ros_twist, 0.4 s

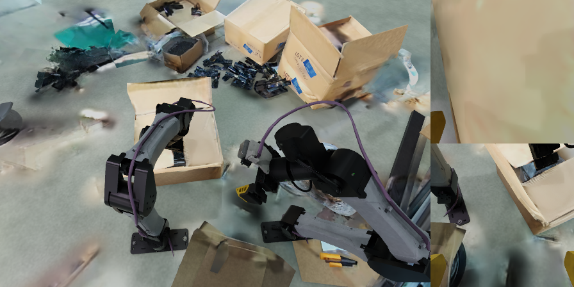R 102 -53 315, 26 70 -66, 93 -36 -2, 94. L 307 223 157, 20 55 -81, 5 -83 -56, 94. Camera -139 40 872, 52 -3 -85, -7 -100 -1

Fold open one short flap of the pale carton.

right_twist: {linear: {x: 0.000, y: 0.000, z: 0.000}, angular: {x: 0.00, y: 0.00, z: 0.00}}
right_gripper: {position: 0.094}
left_twist: {linear: {x: -0.002, y: 0.066, z: 0.147}, angular: {x: 0.02, y: -0.02, z: -0.02}}
left_gripper: {position: 0.094}
